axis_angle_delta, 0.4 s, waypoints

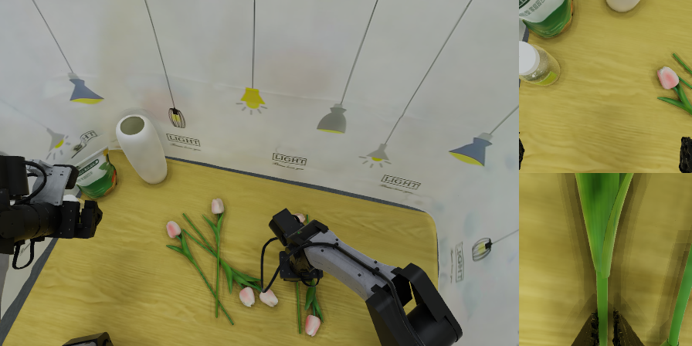R 232 -120 14, -4 -3 -100, 7 -100 3, 11. L 257 359 270, 46 0 -89, 1 -100 1, 94. Camera 25 -14 895, 50 1 -87, 7 -100 2

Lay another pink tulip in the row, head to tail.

right position: 0.2 -0.2 2.9; rotation: 0.56 -0.83 0.00 6.7; gripper: 1.1
left position: 0.1 0.0 0.0; rotation: 0.81 0.43 -0.40 0.3
